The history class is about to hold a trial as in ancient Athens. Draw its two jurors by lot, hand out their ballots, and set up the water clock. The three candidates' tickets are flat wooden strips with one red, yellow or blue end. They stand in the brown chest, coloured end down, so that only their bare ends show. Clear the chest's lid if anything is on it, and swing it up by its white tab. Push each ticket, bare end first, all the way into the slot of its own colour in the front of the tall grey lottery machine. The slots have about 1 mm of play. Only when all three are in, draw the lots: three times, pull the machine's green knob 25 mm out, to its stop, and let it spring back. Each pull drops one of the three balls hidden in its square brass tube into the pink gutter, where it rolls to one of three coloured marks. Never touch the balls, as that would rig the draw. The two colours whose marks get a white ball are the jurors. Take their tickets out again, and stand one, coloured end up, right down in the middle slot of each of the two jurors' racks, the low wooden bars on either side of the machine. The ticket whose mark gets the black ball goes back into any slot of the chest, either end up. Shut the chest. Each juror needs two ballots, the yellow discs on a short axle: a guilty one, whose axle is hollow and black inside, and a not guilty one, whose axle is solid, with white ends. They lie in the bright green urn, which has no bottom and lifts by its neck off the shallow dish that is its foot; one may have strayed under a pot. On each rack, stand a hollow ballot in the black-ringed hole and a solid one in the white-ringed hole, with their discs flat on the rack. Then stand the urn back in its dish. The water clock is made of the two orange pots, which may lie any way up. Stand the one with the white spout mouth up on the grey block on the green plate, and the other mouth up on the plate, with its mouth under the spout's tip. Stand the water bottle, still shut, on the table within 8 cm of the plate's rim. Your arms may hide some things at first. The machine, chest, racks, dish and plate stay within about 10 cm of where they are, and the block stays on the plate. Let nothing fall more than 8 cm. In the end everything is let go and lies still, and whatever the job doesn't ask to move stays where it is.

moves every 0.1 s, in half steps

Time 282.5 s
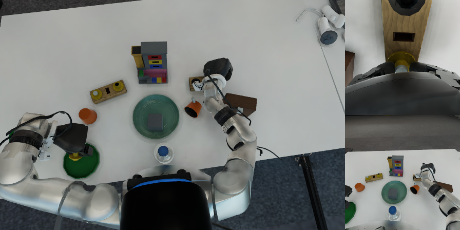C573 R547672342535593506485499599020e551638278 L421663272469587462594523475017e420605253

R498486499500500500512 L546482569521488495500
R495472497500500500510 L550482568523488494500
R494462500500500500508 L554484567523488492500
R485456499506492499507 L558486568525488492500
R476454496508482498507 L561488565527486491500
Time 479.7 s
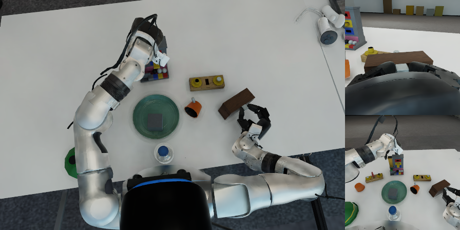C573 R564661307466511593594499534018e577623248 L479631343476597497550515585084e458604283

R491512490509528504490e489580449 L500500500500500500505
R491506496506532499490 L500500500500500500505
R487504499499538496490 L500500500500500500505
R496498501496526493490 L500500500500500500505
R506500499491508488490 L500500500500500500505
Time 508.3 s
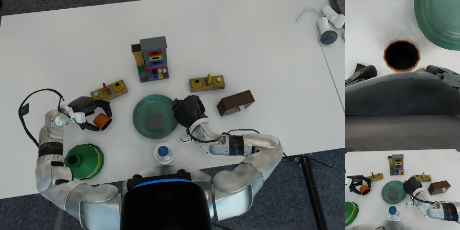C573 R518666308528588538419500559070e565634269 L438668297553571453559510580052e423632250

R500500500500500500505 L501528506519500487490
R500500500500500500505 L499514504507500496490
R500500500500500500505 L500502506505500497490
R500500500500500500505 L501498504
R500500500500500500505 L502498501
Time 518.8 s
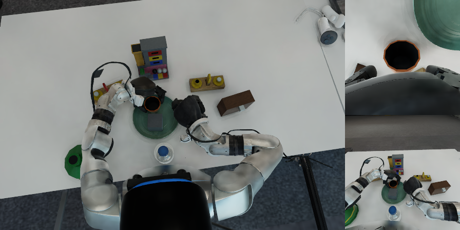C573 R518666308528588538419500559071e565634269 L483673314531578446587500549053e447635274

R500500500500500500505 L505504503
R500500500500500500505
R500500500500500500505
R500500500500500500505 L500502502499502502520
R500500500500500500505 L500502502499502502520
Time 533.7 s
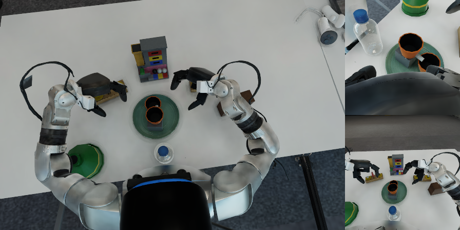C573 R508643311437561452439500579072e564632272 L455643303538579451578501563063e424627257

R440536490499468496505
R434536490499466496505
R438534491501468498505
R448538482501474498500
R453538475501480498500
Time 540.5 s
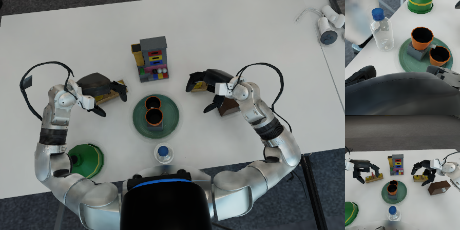C573 R520640307437562454442502582072e572625265 L455643303538579451578501563063e424627257

R524484504502516501505
R524488506502516500505
R528490505502516500505
R524490504502514500505
R524490504502514500505
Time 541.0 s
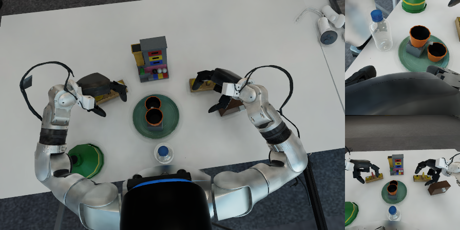C573 R524637307433562459449501586072e574623262 L455643303538579451578501563063e424627257

R522490505502514500505
R522492505502514500505
R520492505502512500505
R516494506504508499505
R512496505502506500505
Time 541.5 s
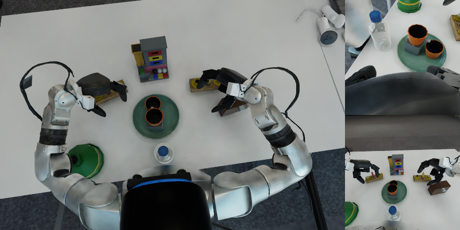C573 R526636307430562463454501589072e575622260 L455643303538579451578501563063e424627257

R509500504502504500505
R509500504501504498505
R510500506501504498505
R508498506501504498505
R505498505502504500505
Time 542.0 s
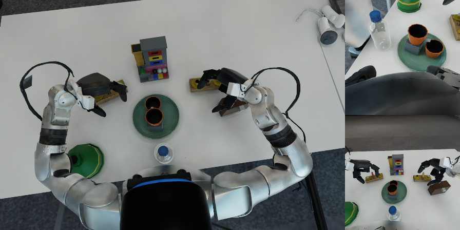C573 R527636307430562464454501589072e575622259 L455643303538579451578501563063e424627257

R505500505502504500505
R505500503502502500505
R502500501500502498505
R502502500500500498505
R500502500500500500505
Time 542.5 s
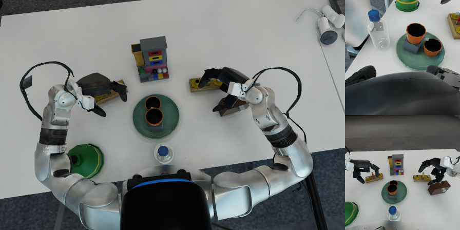C573 R527636308430562465456500590072e575622259 L455643303538579451578501563063e424627257

R500502500500500500505
R500500500500498500505
R500500500500500500505
R500500498500500500505
R498500499500500500505
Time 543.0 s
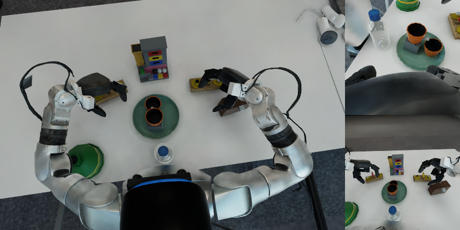C573 R527636308430562465456500590072e575622259 L455643303538579451578501563063e424627257

R500500500498500500505
R500500500500500500505
R500500500500500500505
R500502498500500500505
R500500500500500500505
R500500500500500500505
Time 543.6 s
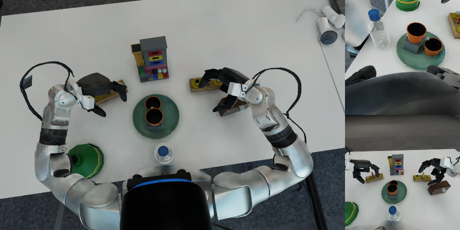C573 R527636308430562465456501590072e575622259 L455643303538579451578501563063e424627257

R500500500500500500505
R500500500500500500505
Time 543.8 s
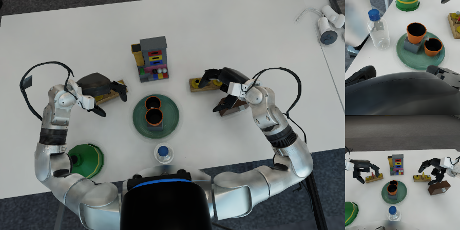C573 R527636308430562465456501590072e575622259 L455643303538579451578501563063e424627257

done
